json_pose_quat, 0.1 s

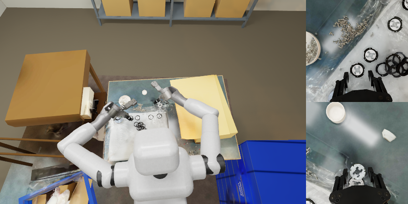R 568 -62 9, 30 20 -93, 49 -87 -2, 50. L 443 170 41, 22 -27 -94, -77 -63 0, 47. Camera -84 20 1268, 46 -3 -89, -10 -99 -2
{"right": {"position": [0.568, -0.062, 0.009], "rotation": [0.057, -0.951, -0.249, -0.172], "gripper": 0.050}, "left": {"position": [0.443, 0.170, 0.041], "rotation": [0.077, 0.889, -0.422, 0.159], "gripper": 0.047}}

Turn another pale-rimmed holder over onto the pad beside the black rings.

{"right": {"position": [0.565, -0.062, 0.005], "rotation": [0.059, -0.952, -0.249, -0.170]}, "left": {"position": [0.445, 0.169, 0.051], "rotation": [0.077, 0.889, -0.421, 0.162]}}
